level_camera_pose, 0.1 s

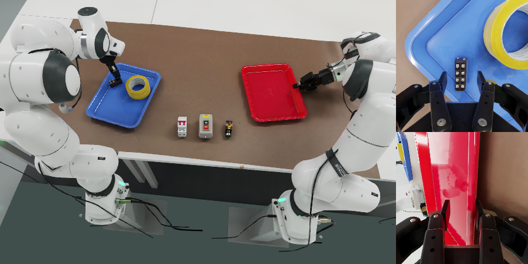R 500 954 731, -84 53 -9, 53 85 5, 35. L -384 920 770, 0 100 0, 54 0 -84, 52. Camera 988, 2 89 45, 100 -2 0
R625739433416553491553585505035 L404730442500600500554500416052

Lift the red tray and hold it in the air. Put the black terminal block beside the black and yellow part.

R625739433416553491553585505036 L404737443500600500553500415052
